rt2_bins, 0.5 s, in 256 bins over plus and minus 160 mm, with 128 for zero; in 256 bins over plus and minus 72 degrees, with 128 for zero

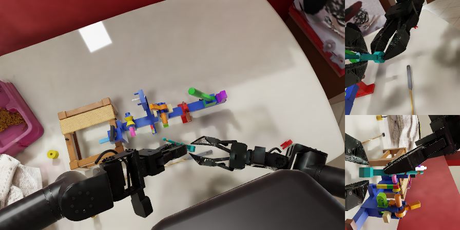R 233 -62 127, 49 86 -16, 87 -49 2, 29. L 250 -31 162, 13 -76 -63, 36 63 -69, 15. Camera 168 29 942, 23 -8 -97, -33 -94 0

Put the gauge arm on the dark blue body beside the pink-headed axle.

0 121 115 131 128 128 128 170 128 128 128 128 128 128 255
